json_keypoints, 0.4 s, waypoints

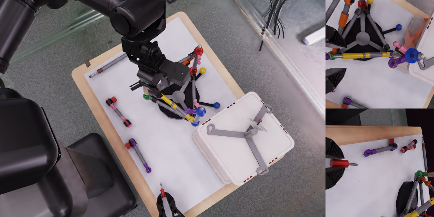R 237 -256 55, 19 79 -58, 97 -23 0, 14. L 418 52 253, 11 -24 -96, -89 -45 2, 35. Camera 270 -193 1102, 13 21 -97, 85 -53 0
{"right": {"points": [213.8, -351.0, 124.2, 220.2, -252.0, 54.6, 253.5, -260.0, 54.7]}, "left": {"points": [405.3, 80.8, 368.7, 393.7, 39.1, 253.5, 442.7, 64.0, 252.6]}}

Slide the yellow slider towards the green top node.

{"right": {"points": [213.9, -351.2, 123.9, 227.1, -253.7, 54.5, 246.6, -258.4, 54.5]}, "left": {"points": [413.5, 67.9, 338.5, 397.2, 37.9, 220.1, 446.3, 64.0, 219.8]}}
